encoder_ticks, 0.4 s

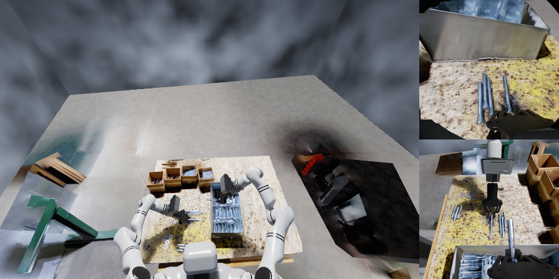R joints 67 79 -103 -50 -84 -93 114, 414 -75 208, -3 54 -84, 100 6 0, 14. L joints -44 -95 104 40 89 79 -84, 371 114 15, -2 -64 -77, -100 2 0, 20. Camera -56 -18 1224, 69 -1 -72, -1 -100 0
2808,2952,879,1478,1098,992,3349,14,1542,963,3226,2508,3057,2942,1094,20

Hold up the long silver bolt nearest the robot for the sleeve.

2808,2952,879,1478,1098,992,3349,0,1543,960,3226,2515,3057,2939,1087,21
